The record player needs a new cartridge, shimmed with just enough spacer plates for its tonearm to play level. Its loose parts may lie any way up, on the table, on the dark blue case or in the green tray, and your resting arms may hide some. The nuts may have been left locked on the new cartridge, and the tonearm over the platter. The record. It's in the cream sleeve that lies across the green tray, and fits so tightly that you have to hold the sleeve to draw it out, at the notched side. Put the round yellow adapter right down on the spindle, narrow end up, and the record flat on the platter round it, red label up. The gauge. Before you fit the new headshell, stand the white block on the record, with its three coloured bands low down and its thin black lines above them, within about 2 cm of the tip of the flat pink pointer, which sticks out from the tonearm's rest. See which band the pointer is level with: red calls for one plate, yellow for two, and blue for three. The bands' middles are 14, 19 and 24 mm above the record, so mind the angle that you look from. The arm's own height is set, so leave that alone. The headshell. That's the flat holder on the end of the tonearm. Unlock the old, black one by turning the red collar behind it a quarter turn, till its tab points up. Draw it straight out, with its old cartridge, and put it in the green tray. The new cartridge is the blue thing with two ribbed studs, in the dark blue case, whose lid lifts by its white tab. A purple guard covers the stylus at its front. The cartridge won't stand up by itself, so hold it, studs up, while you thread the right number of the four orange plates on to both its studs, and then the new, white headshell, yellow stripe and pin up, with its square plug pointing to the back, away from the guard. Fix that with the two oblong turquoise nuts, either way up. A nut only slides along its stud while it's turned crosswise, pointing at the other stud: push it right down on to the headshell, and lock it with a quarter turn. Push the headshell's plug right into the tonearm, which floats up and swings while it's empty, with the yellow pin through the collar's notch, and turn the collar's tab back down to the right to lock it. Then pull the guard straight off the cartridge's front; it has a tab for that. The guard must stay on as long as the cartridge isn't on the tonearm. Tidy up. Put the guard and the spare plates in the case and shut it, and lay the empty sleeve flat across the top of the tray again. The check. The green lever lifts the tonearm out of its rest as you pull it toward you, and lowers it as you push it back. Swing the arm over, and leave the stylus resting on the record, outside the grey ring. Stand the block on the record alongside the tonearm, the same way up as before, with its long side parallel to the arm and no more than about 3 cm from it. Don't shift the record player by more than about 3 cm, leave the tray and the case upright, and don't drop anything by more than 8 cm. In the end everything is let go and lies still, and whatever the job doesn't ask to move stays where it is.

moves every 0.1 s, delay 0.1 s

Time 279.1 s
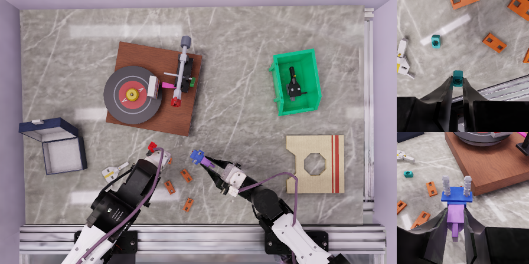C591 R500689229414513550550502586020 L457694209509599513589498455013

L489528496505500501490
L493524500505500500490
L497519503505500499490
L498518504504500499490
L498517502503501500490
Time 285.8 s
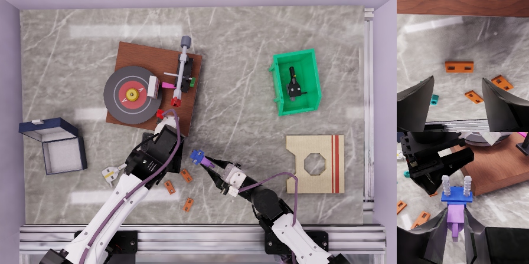C591 R500689229414513550550502586020 L469705228501599513599501484066

L500513499
L499515498501500499500
L499515497
L498515496
L499514498
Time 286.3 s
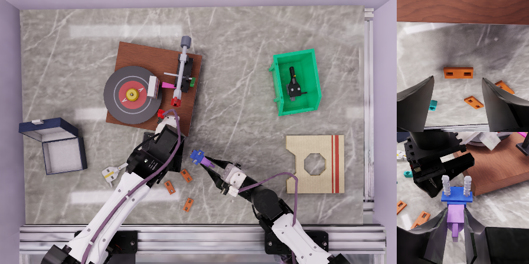C591 R500689229414513550551502586020 L470708229502599513599500484066

L499513498
L499512497
L498510496
L498508496
L498508496
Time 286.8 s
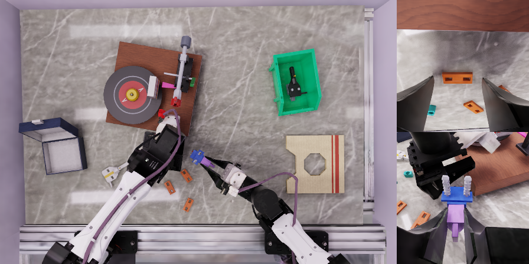C591 R500689229414513550551502586020 L470710229502599514599500484066

L498507496
L498506496
L499503498
hold
hold
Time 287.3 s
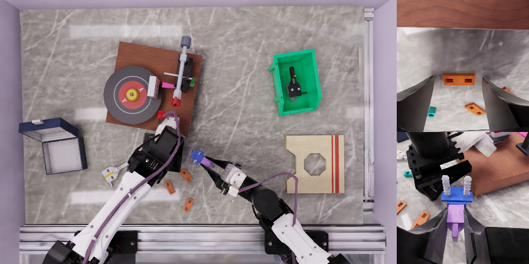C591 R500689229414513550551502586020 L469712228502599514599500484066

L501500500500500500460
L500500499500500500460
L500500499499500500460
L500500499499500500460
L500500499499500500460
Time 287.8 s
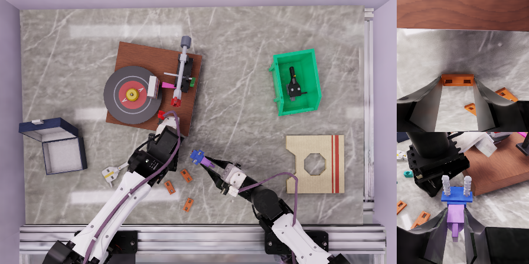C591 R500689229414513550551502586020 L469712228502599514599500484042

L500500499500500500460
L500491499
L500482499
L500474499
L501465501
L503467504
L503472504503500498490
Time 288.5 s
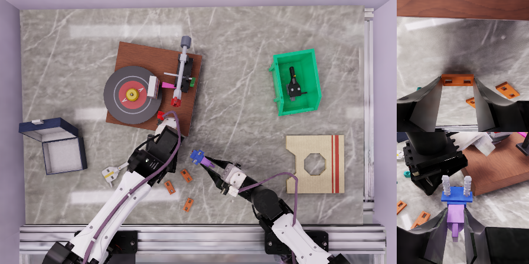C591 R500689229414513550551502586020 L469709227500599511599502484042

L502478503503500498490
L502482502
L503483504503500498490
L504483505504500498490
L504484506504500497490
